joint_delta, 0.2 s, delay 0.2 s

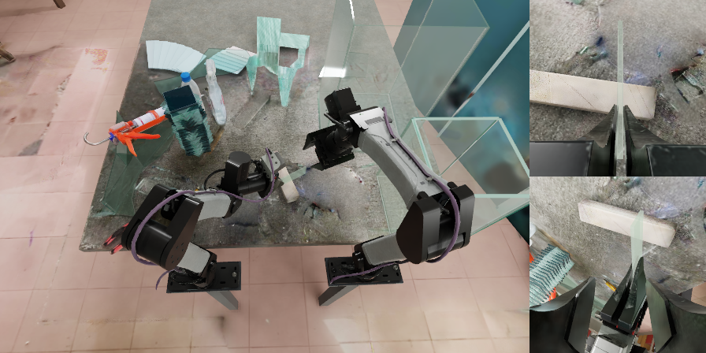R joints 16 80 70 -58 -4 87, 290 -95 183, 35 18 -92, -87 -31 -39, 53. L joints -27 82 23 33 33 14, 266 -5 80, 41 -83 -38, -89 -45 1, 5. Camera -169 43 868, 50 0 -87, -4 -100 -2

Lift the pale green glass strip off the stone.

R505515512462504509501 L498502496502499502495
